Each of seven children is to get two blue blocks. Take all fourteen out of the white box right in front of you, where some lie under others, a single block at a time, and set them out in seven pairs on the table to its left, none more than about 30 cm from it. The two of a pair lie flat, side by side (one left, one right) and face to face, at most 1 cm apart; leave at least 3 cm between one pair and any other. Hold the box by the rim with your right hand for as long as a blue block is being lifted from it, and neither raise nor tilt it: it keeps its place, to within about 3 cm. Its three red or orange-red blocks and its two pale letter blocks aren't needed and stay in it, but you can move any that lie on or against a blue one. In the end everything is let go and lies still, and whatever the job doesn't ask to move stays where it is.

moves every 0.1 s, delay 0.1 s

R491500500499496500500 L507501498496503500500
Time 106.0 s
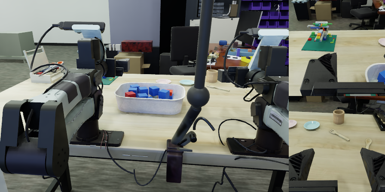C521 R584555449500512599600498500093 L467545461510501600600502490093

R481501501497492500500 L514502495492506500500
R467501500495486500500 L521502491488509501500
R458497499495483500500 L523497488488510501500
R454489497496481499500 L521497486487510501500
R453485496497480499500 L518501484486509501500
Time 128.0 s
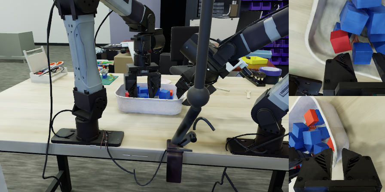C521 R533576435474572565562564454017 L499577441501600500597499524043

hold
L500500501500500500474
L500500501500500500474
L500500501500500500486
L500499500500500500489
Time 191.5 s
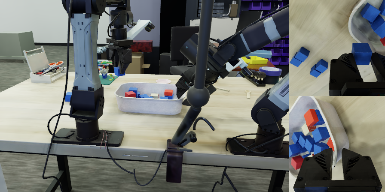C521 R533576435474572565562564454017 L476558465501600500560500420029

L465491495502484500490
L464490495502483500490
L463492493502483501490
L467492492502485501490
L465493491503484501490
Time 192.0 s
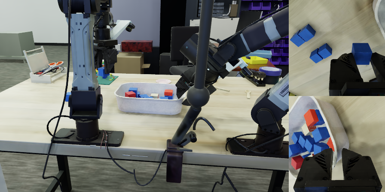C521 R533576435474572565562564454017 L460558465501600500576500435029

L463493493504483501490
L466494494504484501490
L465495493505483502490
L465497489504483502490
L469497489504485502490
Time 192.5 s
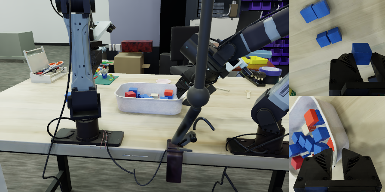C521 R533576435474572565562564454017 L444560461501600500589499455029

L467499487504483502490
L467502486504483502490
L471502487504484502490
L471506487504483503490
L472511487504483503490
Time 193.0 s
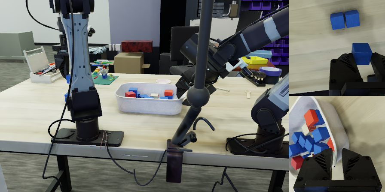C521 R533576435474572565562564454017 L431564455501600500597499476029

L476510489504485503490
L478516491503489503490
L482519495504494503490
L486517497503497503490
L489517499502499503490
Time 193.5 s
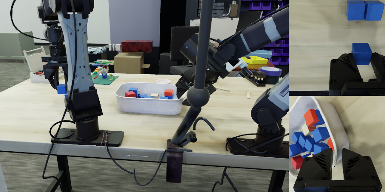C521 R533576435474572565562564454017 L424572449501600499599498489029

L492516503502500503490
L494518503501501502490
L494517501500500501490
L494511501
L495509502
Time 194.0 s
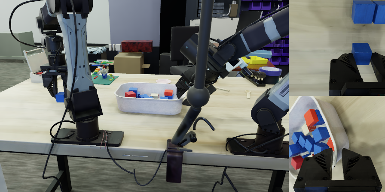C521 R533576435474572565562564454017 L423579448502600499600498490029

L496507502
L497509501
L498509500
L498507500
L498506501
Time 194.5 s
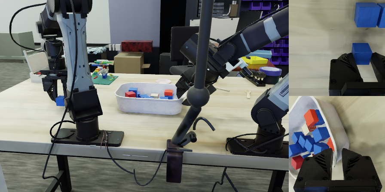C521 R533576435474572565562564454017 L423583448501600499600499490029

L497506501
L497504501
L498502500
L498500500
hold
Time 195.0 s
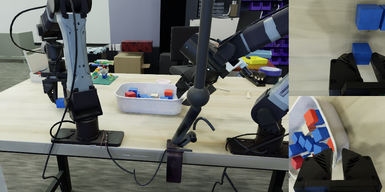C521 R533576435474572565562564454017 L422585449501600500600499490029

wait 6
L498499500
hold
hold
L499499500499500500525
L499499500499500500525
L499499500499500500518
hold
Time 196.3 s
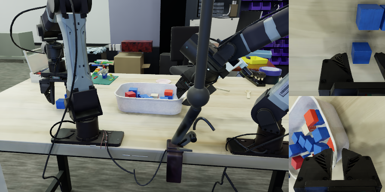C521 R533576435474572565562564454017 L422585449500600499600499490053

hold
hold
L499482503502500501500
L498464506504500503500
L506451511505501503500
L515445513505501503500
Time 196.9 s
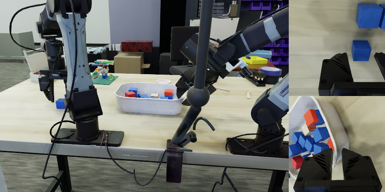C521 R533576435474572565562564454017 L421581450500600500600500490053

L531448515503500501492
L544455515501499499492
L549468512500497498495
L549477508499495498500
L543483506500494498500
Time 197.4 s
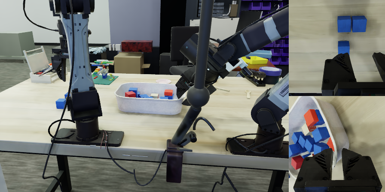C521 R533576435474572565562564454017 L433565458498600503599503485046

L542486506500493498500
L543489508501493499500
L543491508501494499500
L544494506501494499500
L544497505501494499500
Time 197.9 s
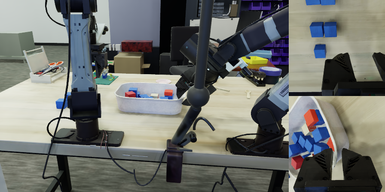C521 R533576435474572565562564454017 L452561462499600502599501486046

L543499504501494499500
L545500502500494498500
L545500500500493498500
L543501499500493498500
L544500496500494499500
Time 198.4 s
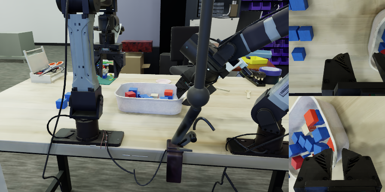C521 R533576435474572565562564454017 L469562462499600501599501487046

L545500495500494499500
L539500495501494498500
L537500493500494498500
L533500493501494498500
L529500494501494499500
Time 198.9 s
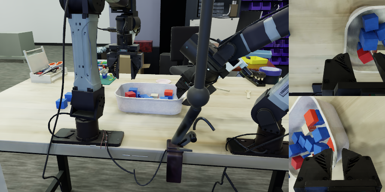C521 R533576435474572565562564454017 L483563459500600500599500488046

L523505495500495499500
L516510496500495499500
L512512498500496499500
L510513497500497499500
L508512496
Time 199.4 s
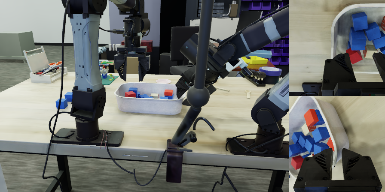C521 R533576435474572565562564454017 L490565457499600500600501491046

L505512498
L502511500
L500511501
L499512501
L499510501
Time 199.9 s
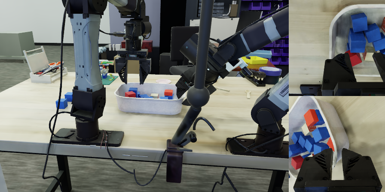C521 R533576435474572565562564454017 L490567457499600500600501491046

L500508501
L501506500
L502505499
L501505498
L501505498
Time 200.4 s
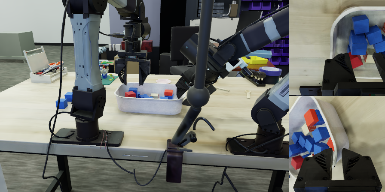C521 R533576435474572565562564454017 L490568458499600500600501492046

L501505498
L501505498
L501505498
L501505498
L501504498
L502502500
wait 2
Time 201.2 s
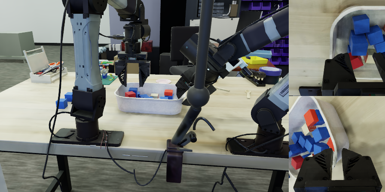C521 R533576435474572565562564454017 L490570457500600500600500492046

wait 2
L501505500
L501510499500499500500
L500510499
L501510500
L502508502
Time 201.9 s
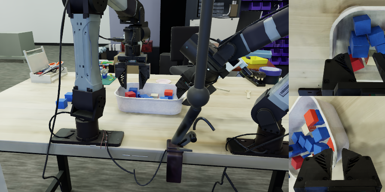C521 R533576435474572565562564454017 L490572457500600499600500492046

L501509501
L501510501
L501510501
L501507501
L501506501
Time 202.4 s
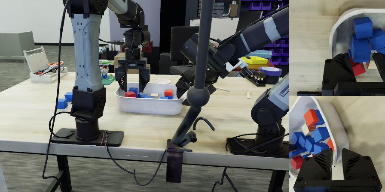C521 R533576435474572565562564454017 L490575457500600499600500492046

L501505501
L501504501
L501502500
hold
hold
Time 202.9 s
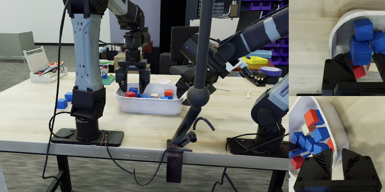C521 R533576435474572565562564454017 L490577457500600500600500492046

hold
L501501500500499500472
L501501500500499500472
L500501499500499500485
L500501499500499500489
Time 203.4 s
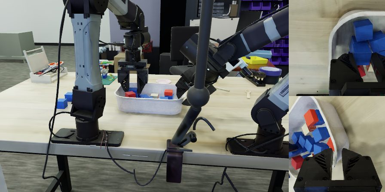C521 R533576435474572565562564454017 L490577457500600500600500492029

L500501499500499500489
L500501499500499500489
L501486500501500499490
L501472501502500499490
L497458502503496498490
L493446504505492497490
L483448503505484498490
L474455500503479499490
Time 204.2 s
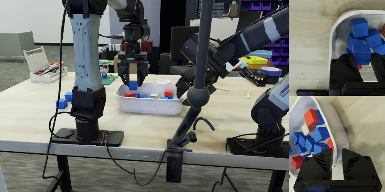C521 R533576435474572565562564454017 L490568459502600503600498496029

L467466498501475500490
L464472498500474500490
L463476498500474500490
L463477499501474500490
L463481497502474500490
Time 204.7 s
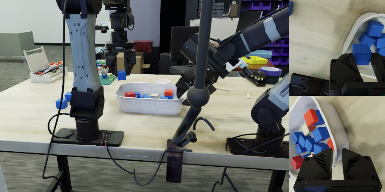C521 R533576435474572565562564454017 L475559460501600502595498530029

L463484494502474500490
L463489491501474500490
L463493487499475500490
L464496486499475500490
L465496486499475500490
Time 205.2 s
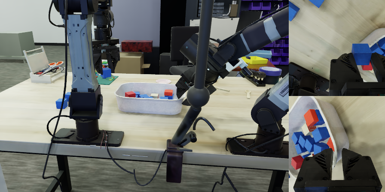C521 R533576435474572565562564454017 L462558460500600503582498558029

L467495487501475500490
L467495488502475501490
L468496488503475501490
L468497489504475501490
L468499489504474501490
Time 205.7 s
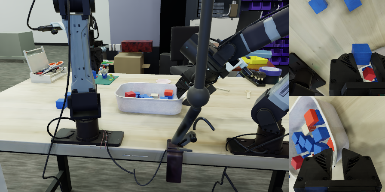C521 R533576435474572565562564454017 L447559455500600501559499581029

L469500488504474501490
L472504487503475501490
L474507486503475502490
L478513489503475502490
L481518492504474502490
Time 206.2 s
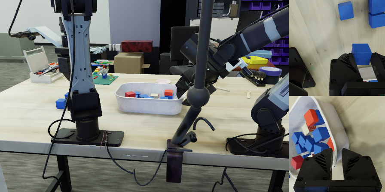C521 R533576435474572565562564454017 L436563449500600501529499596029

L487526497503481502490
L491529501502487501490
L494524505502493502490
L493522507502496502490
L494520506501498501490
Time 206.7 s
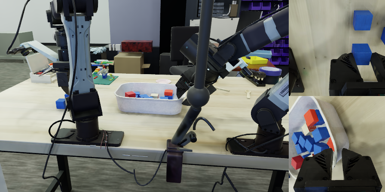C521 R533576435474572565562564454017 L433576446500600500510500599029

L494518504
L495515503
L495509503
L494506502500500501490
L492505502
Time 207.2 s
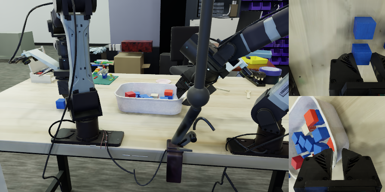C521 R533576435474572565562564454017 L432582447500600500510500600029

L491506501
L491505501500501501490
L493503500
L494503499
L493504499
